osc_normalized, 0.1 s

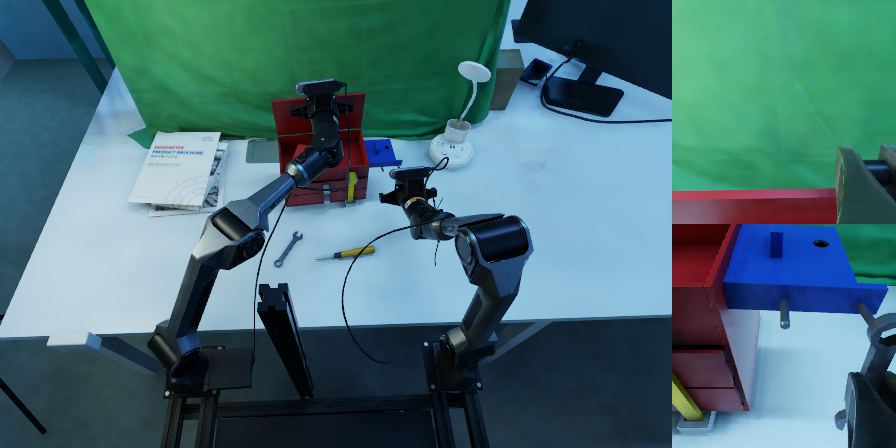R 439 -213 113, 89 10 -44, 11 -99 0, 10. L 564 2 313, 99 11 -12, 11 -99 0, 16. Camera -199 -25 914, 54 -1 -84, -2 -100 0

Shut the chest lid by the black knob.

[0.006, 0.003, -0.003, 0.000, 0.000, 0.000, 1.00, -0.052, -0.007, -0.017, -0.004, 0.029, 0.001, 0.99]
